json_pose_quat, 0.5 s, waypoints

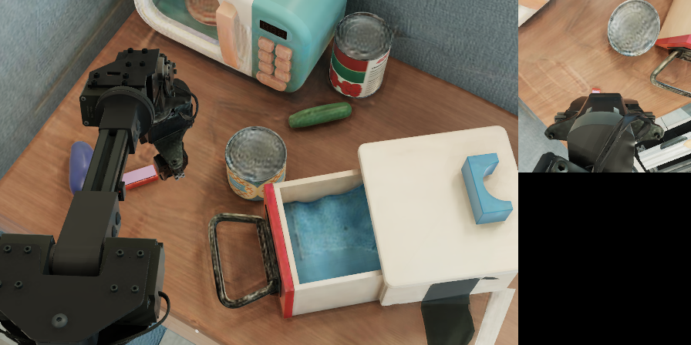R 277 166 81, 1 1 -100, -49 -87 -2, 38. Camera 4 -131 853, 36 23 -90, 54 -84 0
{"arm": {"position": [0.277, 0.166, 0.081], "rotation": [0.008, -0.968, 0.251, -0.002], "gripper": 0.038}}

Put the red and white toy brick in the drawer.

{"arm": {"position": [0.265, 0.193, 0.060], "rotation": [0.005, -0.957, 0.289, -0.004]}}
